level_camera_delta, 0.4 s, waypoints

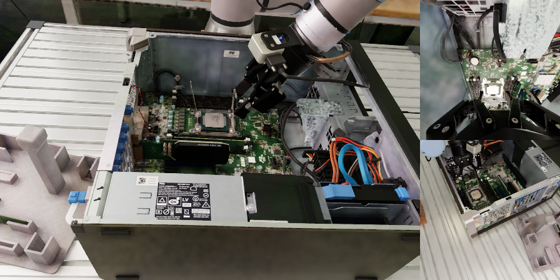R 92 409 485, -55 83 -1, 1 0 -100, 60. Camera 492, 6 73 68, 100 -8 0

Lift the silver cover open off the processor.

R505500499500500500489
